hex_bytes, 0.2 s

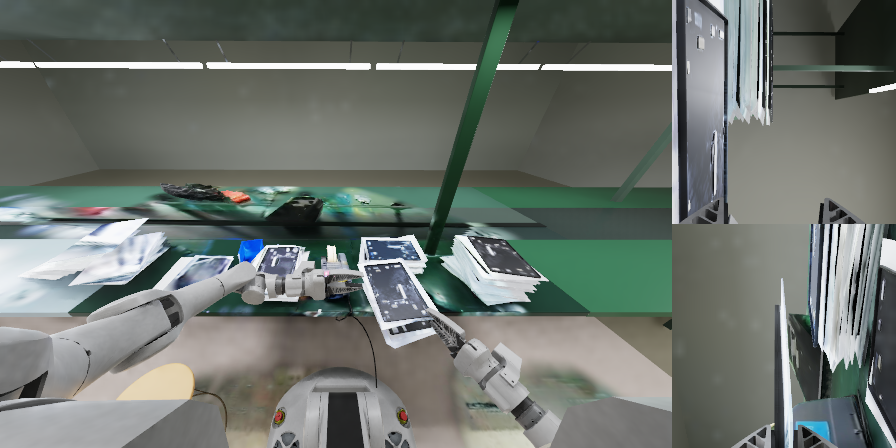R 299 546 379, -43 0 90, 0 100 0, 9. L 78 485 458, 100 0 8, 0 -100 -1, 44. Base. Camera 672, 0 50 87, 100 0 0

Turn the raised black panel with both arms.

8AE72382A80061E807FFF800800800800800800A26800800800
